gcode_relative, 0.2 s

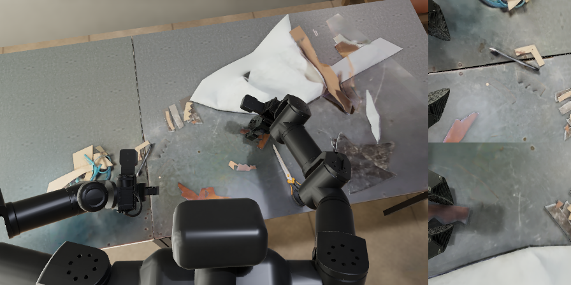R 568 -141 21, 11 37 -92, 95 -32 -2, 29. L 314 245 110, 30 0 -95, 0 -100 0, 70. Camera 1 2 1297, 38 -1 -93, -1 -100 0

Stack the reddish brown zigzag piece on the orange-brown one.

T1 G91 G1 X-0.7 Y-2.0 Z8.1 A0.0 B0.0 C0.0 S0.0
T2 G91 G1 X0.0 Y0.0 Z0.0 A0.0 B0.0 C0.0 S70.3
